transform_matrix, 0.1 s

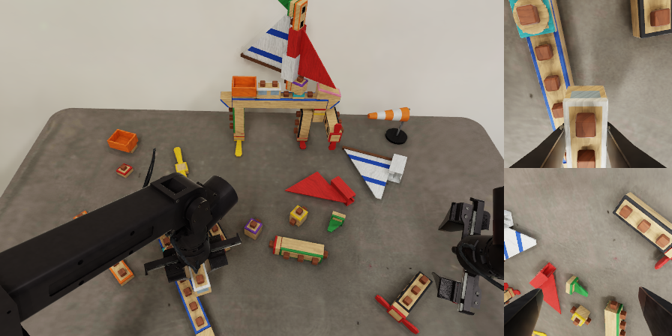R 276 -320 183, 48 3 -88, -85 25 -46, 75. L 266 110 92, -1 2 -100, 35 -94 -2, 31. Camera 6 11 716, 65 0 -76, 2 -100 1
right matrix: -0.207 -0.854 0.478 0.276 -0.968 0.249 0.026 -0.320 -0.141 -0.458 -0.878 0.183; gripper: 0.075
left matrix: 0.938 0.347 -0.014 0.266 0.347 -0.938 0.017 0.110 -0.007 -0.021 -1.000 0.092; gripper: 0.031

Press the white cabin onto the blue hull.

right matrix: -0.207 -0.853 0.479 0.276 -0.968 0.249 0.025 -0.320 -0.141 -0.458 -0.878 0.183; gripper: 0.077
left matrix: 0.911 0.412 0.019 0.266 0.412 -0.911 0.010 0.126 0.021 -0.001 -1.000 0.097; gripper: 0.000
